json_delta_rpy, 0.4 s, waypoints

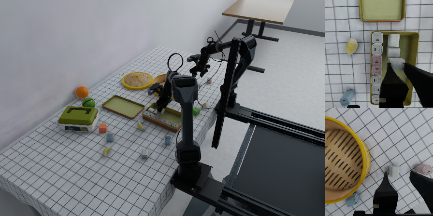R 229 -393 78, 22 -18 -96, -59 -81 2, 54. L 279 15 71, 29 1 -96, -4 -100 -3, 34. Camera -213 932 875, 37 -70 -61, -88 -47 1

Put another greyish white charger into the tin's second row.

{"right": {"position": {"x": -4.5, "y": -1.5, "z": -11.2}, "rotation": {"roll": 0.5, "pitch": -0.9, "yaw": -1.0}, "grip": 0.55}, "left": {"position": {"x": -0.6, "y": -2.1, "z": 13.5}, "rotation": {"roll": -1.8, "pitch": -1.2, "yaw": 0.0}, "grip": 0.22}}
